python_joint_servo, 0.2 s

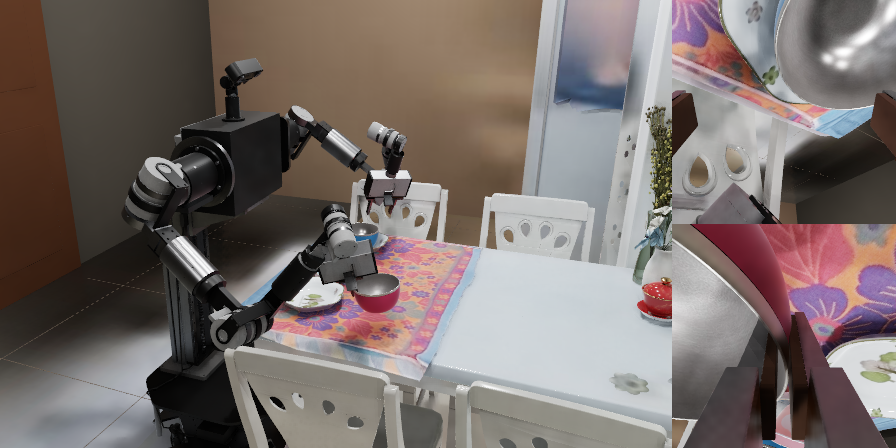R joints 147 -77 -92 -85 55 132 98, 490 -295 118, 2 49 -87, -91 -35 -22, 4. L joints -146 -91 147 -100 -80 143 -42, 391 279 144, -31 32 -90, -81 -58 7, 73. Camera 940 -1681 836, -32 88 -34, 94 34 0
right.servo_j([2.568, -1.351, -1.604, -1.480, 0.956, 2.297, 1.702])
right.gripper.move(0.004)
left.servo_j([-2.549, -1.587, 2.563, -1.743, -1.398, 2.501, -0.732])
left.gripper.move(0.073)

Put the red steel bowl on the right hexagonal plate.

right.servo_j([2.572, -1.369, -1.730, -1.572, 1.162, 2.349, 1.769])
right.gripper.move(0.000)
